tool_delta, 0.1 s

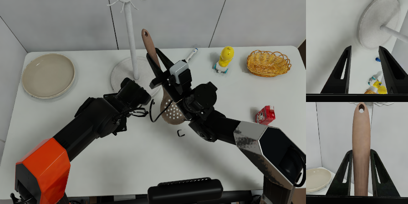R 4 524 393, -58 -32 75, 80 -5 60, 21. L -103 667 297, -12 85 52, -13 -53 84, 36. Camera 854, 1 90 44, 100 -1 0

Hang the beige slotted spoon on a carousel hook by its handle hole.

R526504530490518502479 L500500500500500500501
